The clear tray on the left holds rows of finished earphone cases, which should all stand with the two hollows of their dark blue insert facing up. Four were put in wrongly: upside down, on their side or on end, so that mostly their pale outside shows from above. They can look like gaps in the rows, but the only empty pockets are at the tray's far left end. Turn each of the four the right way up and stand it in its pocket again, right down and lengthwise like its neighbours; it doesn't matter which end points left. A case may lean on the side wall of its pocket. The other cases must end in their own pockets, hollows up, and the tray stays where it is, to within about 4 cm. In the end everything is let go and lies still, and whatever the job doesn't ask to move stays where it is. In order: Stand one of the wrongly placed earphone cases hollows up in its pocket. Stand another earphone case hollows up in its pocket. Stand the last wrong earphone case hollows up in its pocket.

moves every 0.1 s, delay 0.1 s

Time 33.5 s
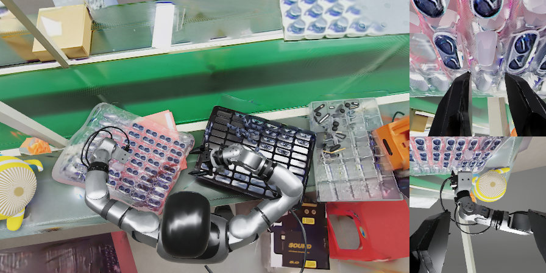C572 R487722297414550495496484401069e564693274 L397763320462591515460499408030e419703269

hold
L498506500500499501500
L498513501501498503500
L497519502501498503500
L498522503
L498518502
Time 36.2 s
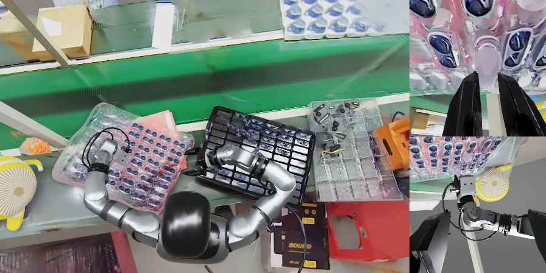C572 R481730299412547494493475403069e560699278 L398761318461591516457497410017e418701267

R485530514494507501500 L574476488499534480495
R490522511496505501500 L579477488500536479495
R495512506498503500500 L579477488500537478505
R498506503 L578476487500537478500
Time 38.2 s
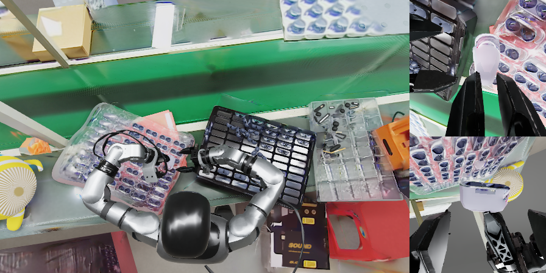C572 R476741303411545498486468406069e554705282 L466740304544590506410544498014e419698269

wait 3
R494504500497502500500
R489508500494504500500
R484514500490506499500
R482518500487508499500
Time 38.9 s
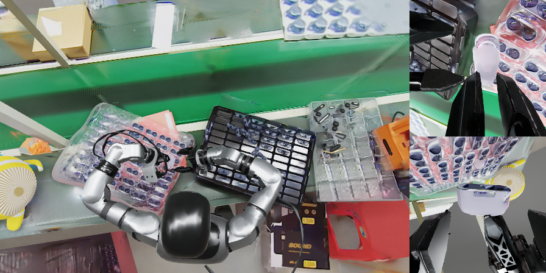C572 R473742303411545498484464408069e553706283 L466740305544590506410544498014e419698269

R484516500490506499500
R488512501494504499500
R495507501498502499473
R498505500499501499473
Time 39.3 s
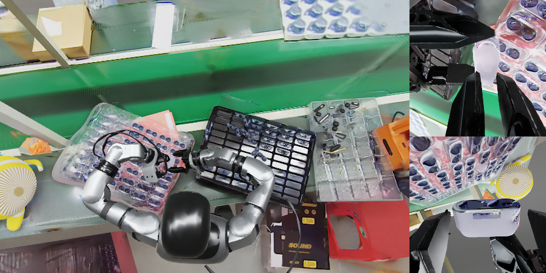C572 R467746303411546500478456413064e548710285 L466740305544590506410544498014e419698269

R500503499499500499484
R499503498499500500489
R499502498499500500489 L500500500500500500527
R500502498499500500489 L500500500500501500527
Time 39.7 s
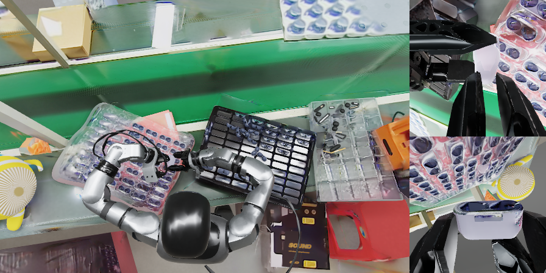C572 R467746303411546500477456413054e547710285 L466740305544590507410544498018e419698269

L495491499500501500517
L491481498
R499500500492504500490 L475484506510498495500
R497500502485508500490 L461492513520497490500
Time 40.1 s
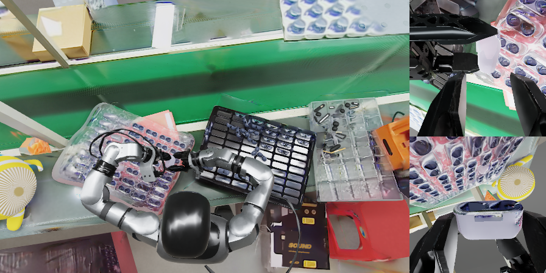C572 R467747303411546500477455414054e547710285 L464736305546588508411546499040e418697267

R494499505469518500490 L459502517524497491500
R492497508458525500490 L467504517523499493500
R491497509448531501490 L483502512515500497500
R491496509443534501490 L491500507508501501500
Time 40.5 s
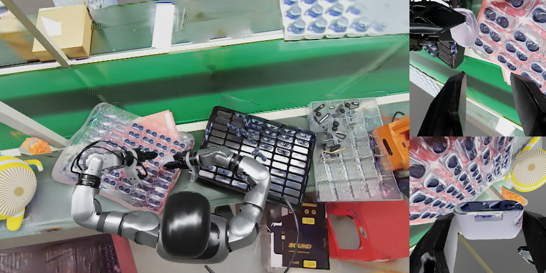C572 R465747304413549502459429443054e545712285 L452736309555578530417556506040e414695257

R490495510441536502490 L498499504503501501500
R490494510441537503490 L497502501
R490495511441538504490e490523492 L497502501
R490495510441538504490e488523492 L497503500
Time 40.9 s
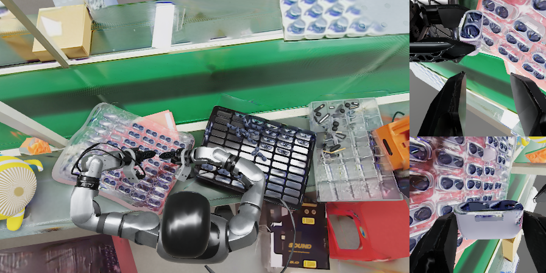C572 R461747307415552506450416521054e541717284 L452735310556576533418556510040e414695256

R489494509442538505490 L497503500
R491494511443539504490 L498502500
R492498508446537504490
R494499508448535503490
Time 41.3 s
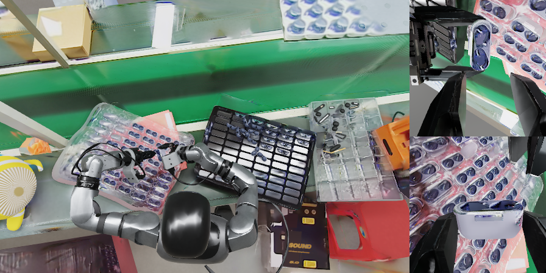C572 R457746311416554509480455587054e535724282 L451736310555577533417555510040e414695256

R494499505461526503490
R498501505471520501490
R500499504486511500490
R499498501494504500490
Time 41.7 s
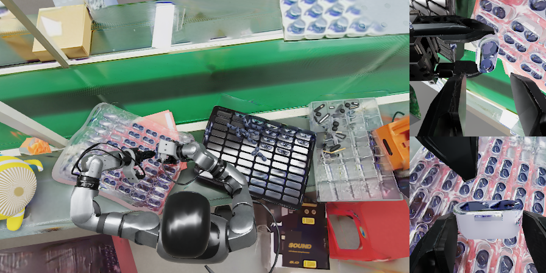C572 R455746313418556510511499599054e528725282 L451736310555577533417555510040e414695256

R499497500
R498497500
R497496499
R497496499
